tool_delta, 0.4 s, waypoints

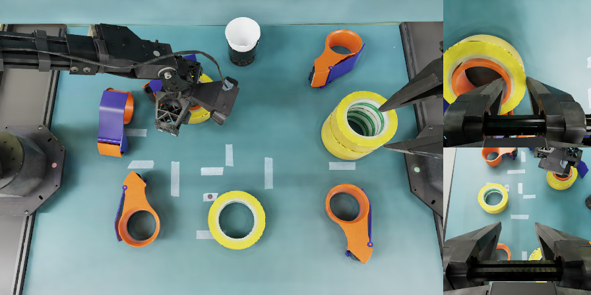R 199 355 128, -71 70 0, 1 1 100, 44. L -105 635 267, 2 100 0, -33 1 -94, 26. Camera 679, -4 96 28, 100 4 0

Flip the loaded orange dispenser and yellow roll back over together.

R500500500500500500501 L510510458507511503474
